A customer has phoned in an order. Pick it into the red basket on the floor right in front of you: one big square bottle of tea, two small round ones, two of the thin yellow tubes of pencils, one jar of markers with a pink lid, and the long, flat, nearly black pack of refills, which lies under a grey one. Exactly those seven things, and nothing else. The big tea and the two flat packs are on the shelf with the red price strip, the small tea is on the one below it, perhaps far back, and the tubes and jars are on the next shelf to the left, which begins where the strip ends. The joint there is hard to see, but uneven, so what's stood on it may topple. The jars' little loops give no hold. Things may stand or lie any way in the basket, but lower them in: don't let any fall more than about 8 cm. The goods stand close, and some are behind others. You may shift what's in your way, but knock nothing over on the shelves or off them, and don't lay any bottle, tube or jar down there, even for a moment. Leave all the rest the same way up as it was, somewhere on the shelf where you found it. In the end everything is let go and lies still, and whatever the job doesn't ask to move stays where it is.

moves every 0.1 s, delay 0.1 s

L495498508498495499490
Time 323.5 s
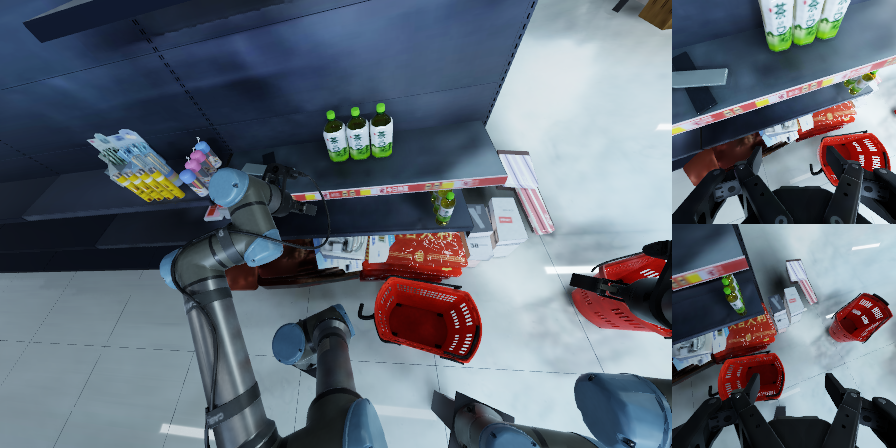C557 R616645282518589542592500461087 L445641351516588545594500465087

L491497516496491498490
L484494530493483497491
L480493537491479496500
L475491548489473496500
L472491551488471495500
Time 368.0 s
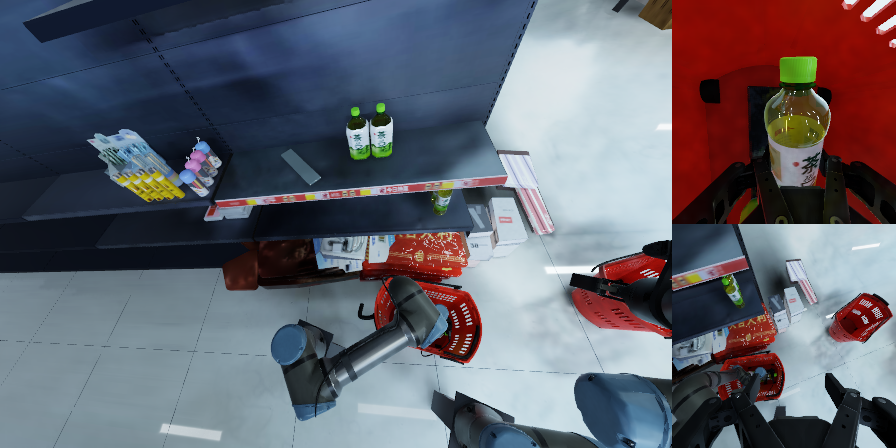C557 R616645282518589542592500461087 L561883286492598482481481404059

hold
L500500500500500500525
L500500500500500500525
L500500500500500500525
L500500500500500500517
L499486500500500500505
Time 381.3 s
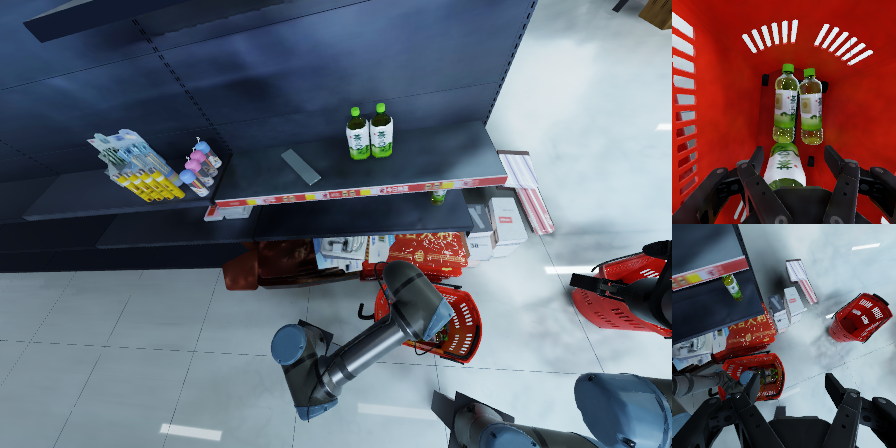C557 R616645282518589542592500461087 L553844297499600500488499401084

L456438521506485502500
L454441524506484502478
L453442526506484502478
L452444528506484502478
L451444529506484502493
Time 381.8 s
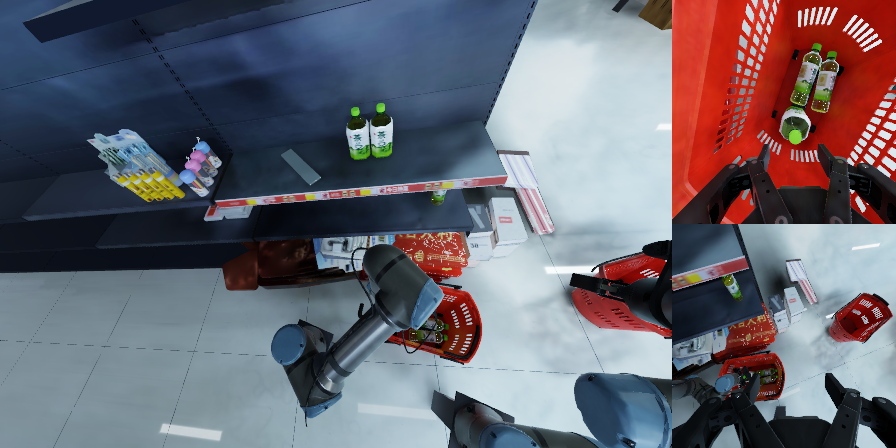C557 R616645282518589542592500461087 L531817307494599508512509401065

L451444529507483501500
L450445529507483501500
L450446530508484501500
L450447530507484501500
L449447529508484501500
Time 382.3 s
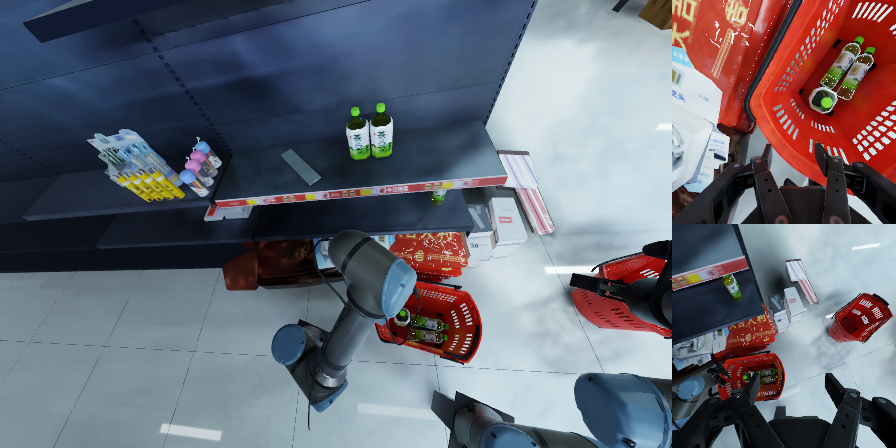C557 R616645282518589542592500461087 L508792320488598516537520409062

L449447529508483501500
L448447529508483501500
L448447529508483501500
L447447529509484501500
L447448528509484501500
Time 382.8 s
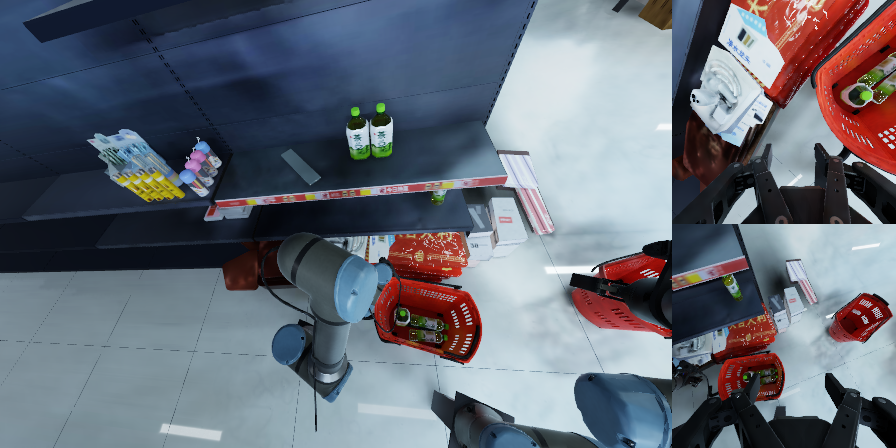C557 R616645282518589542592500461087 L484768332481595524558531425062

L447448528509484501500
L446448527509483500500
L447448528510484500500
L447448528510484500500
L447448526510484501500
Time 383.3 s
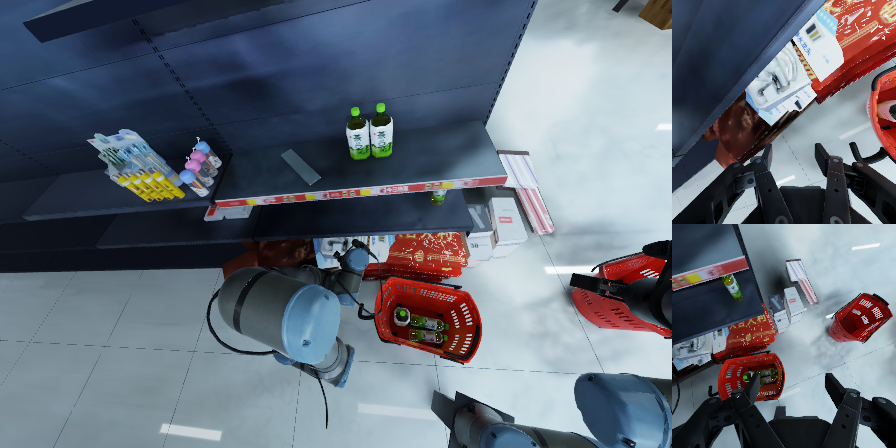C557 R616645282518589542592500461087 L459744345472591532575541448062

L445447525510484500500
L445447524511484500500
L445446525511484499500
L446446523510484500500
L445446523510485499500
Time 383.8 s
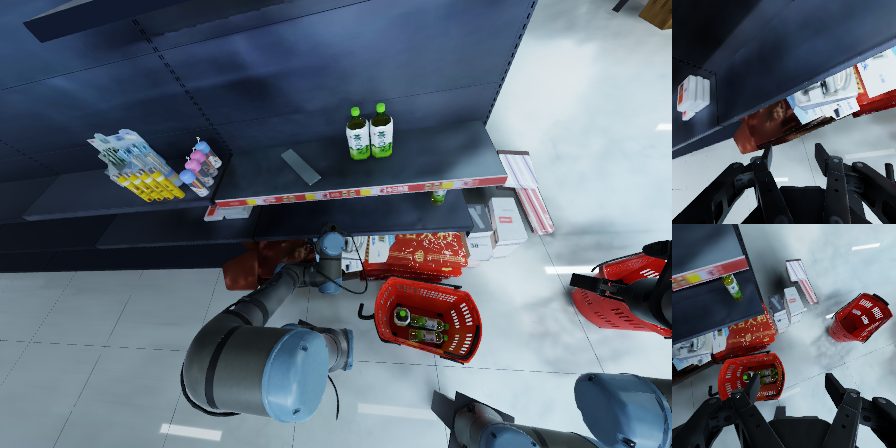C557 R616645282518589542592500461087 L434720355463585538584548476062

L446446521511486499500
L445446521511486499500
L446445520511485499500
L446445519511485499500
L446445518512486498500
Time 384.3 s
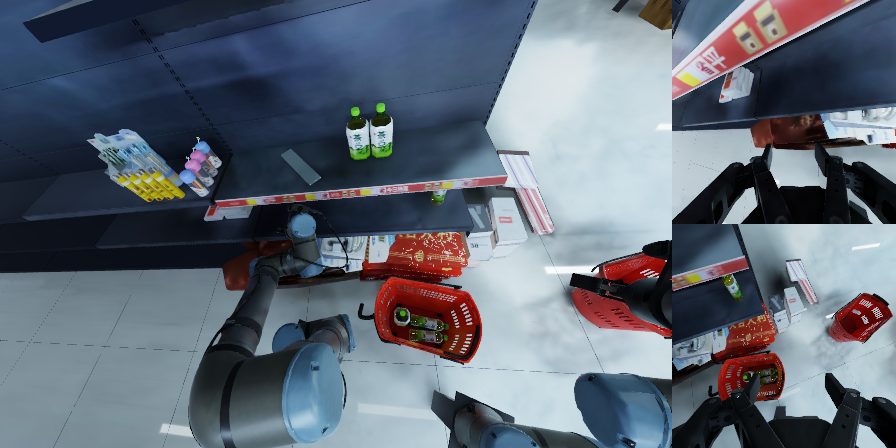C557 R616645282518589542592500461087 L409695365454578542587549504062

L445445517511487498500
L444445517512487498500
L444445516512486498500
L445445515512487497500
L445445515512487497500
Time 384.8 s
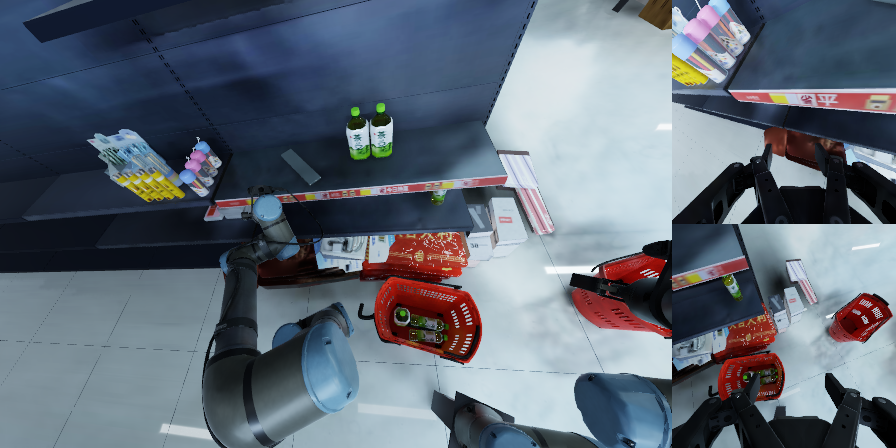C557 R616645282518589542592500461087 L384670372447571546585543532062

L444446514512488497500
L444447514513487498500
L443447513513488497500
L443447514513488497500
L441448514513489497500
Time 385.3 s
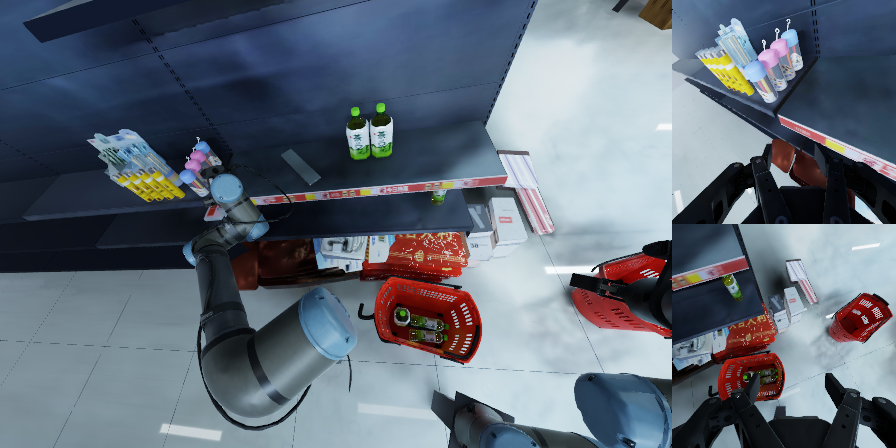C557 R616645282518589542592500461087 L358645378440564548577531555062

L441449514513488497500
L440452514513489497500
L439453515513489497500
L436459518513490497500
L434463521513490497500
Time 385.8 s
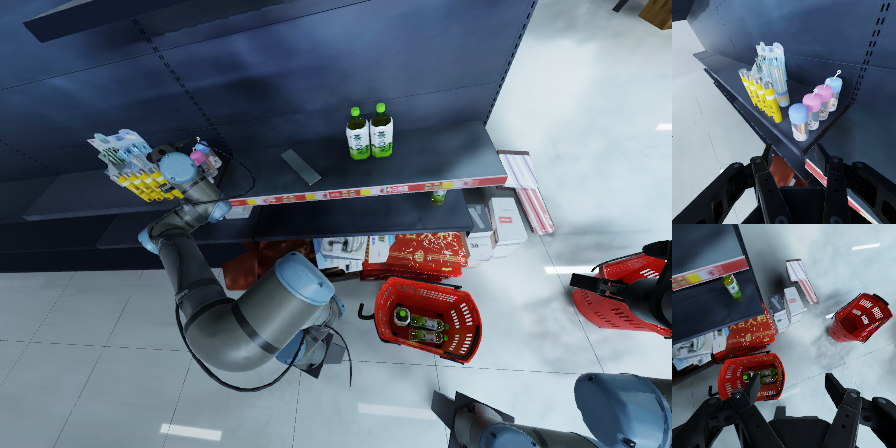C557 R616645282518589542592500461087 L331622385434556550567514573062

L436479524510492498500
L440490525508494499500
L453504523504496499500
L464509520503498499500
L482508512
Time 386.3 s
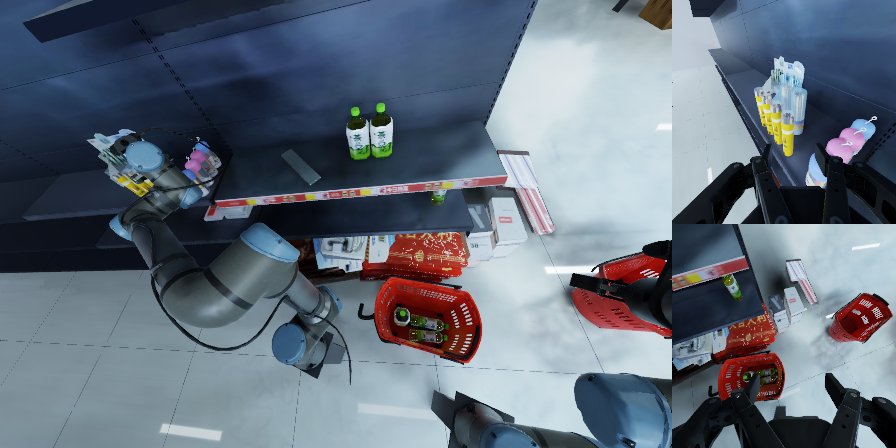C557 R616645282518589542592500461087 L304616395430551550559502581062

L492503504
hold
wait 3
L490507506
L480514512
L465525522
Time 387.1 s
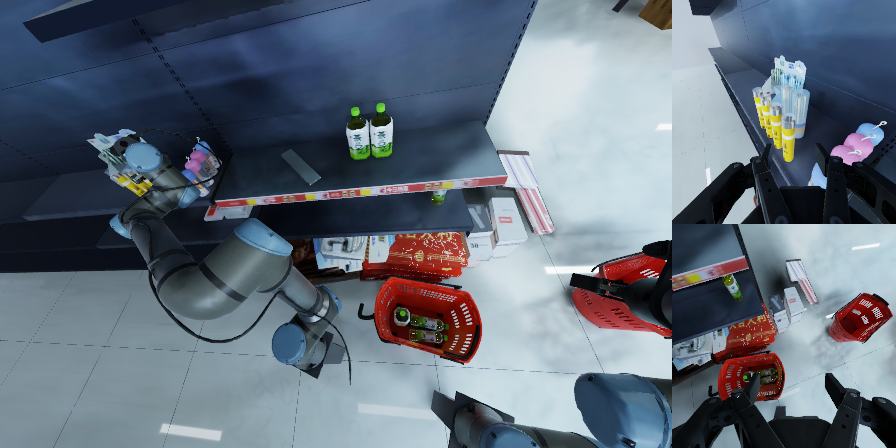C557 R616645282518589542592500461087 L299618398430551550559501581062

L458531527
L459531528
L465527525
L476519518
L481515513
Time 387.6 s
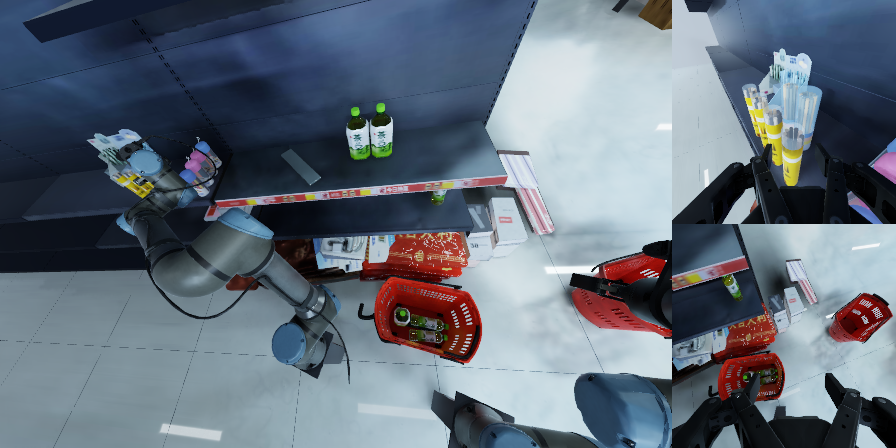C557 R616645282518589542592500461087 L283630408430551550559501581062

L488509509
L490508507
L495504504500501500460
L498503502500501500460
L499501501500500500460
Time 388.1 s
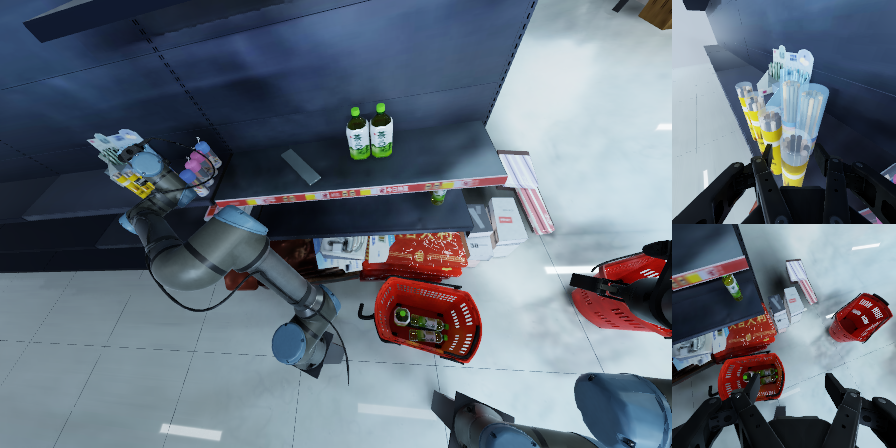C557 R616645282518589542592500461087 L278634412430551550559501581053

L499501500500500500468
L500501500500500500479
L500501501500500500480
L500491500500500500480
L500481500
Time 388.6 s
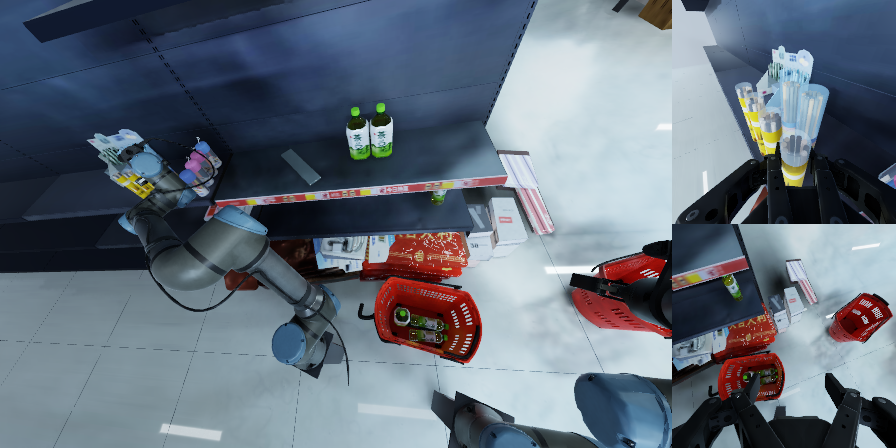C557 R616645282518589542592500461087 L278634412430551551559501580034

L500483500
L500489499
L500497499
L500497499
L500497500
L500497500
L500498500
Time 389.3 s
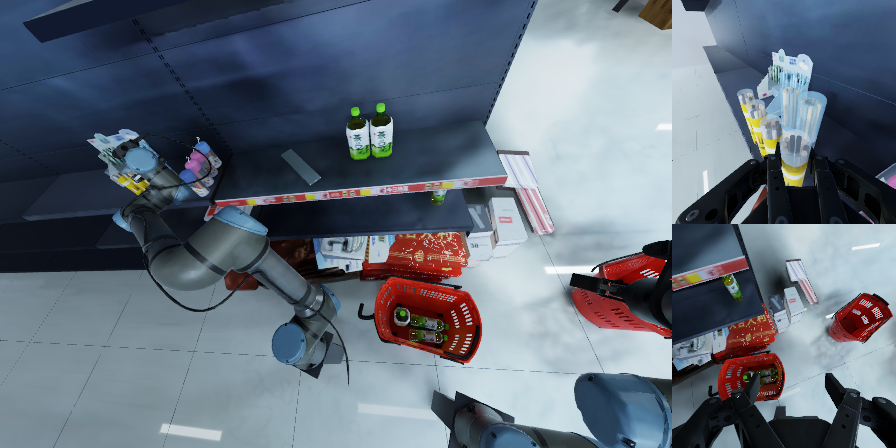C557 R616645282518589542592500461087 L278630412431551551560501580034

hold
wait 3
L508495491498501499490
L516491483496503499490
L531487469492507498490
L540487462489510498490
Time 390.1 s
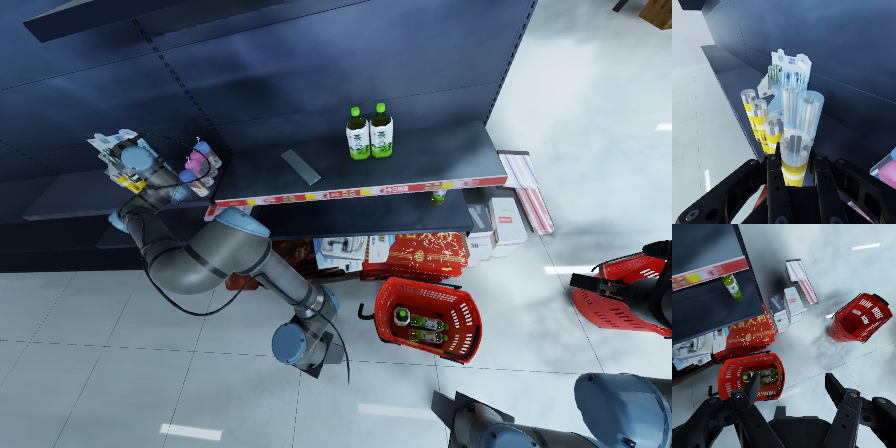C557 R616645282518589542592500461087 L282627408432553551562503579034

L554496457486512497490
L560505458485513498490
L566520463484513498490
L566526468484514498490
L567534475485513498490
